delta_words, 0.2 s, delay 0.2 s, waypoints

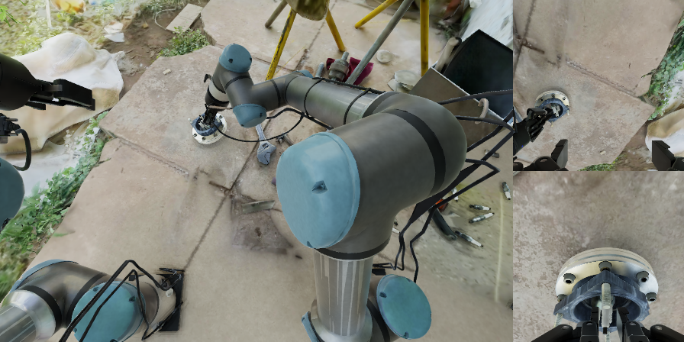R -154 697 514, -39 92 8, -23 -1 -97, 22. L -350 373 303, -1 90 44, -100 0 -2, 88. Camera 782, 3 91 41, 100 -3 0

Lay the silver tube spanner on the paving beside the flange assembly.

R left 2 up 65 near 1 tipleft 1 open 1
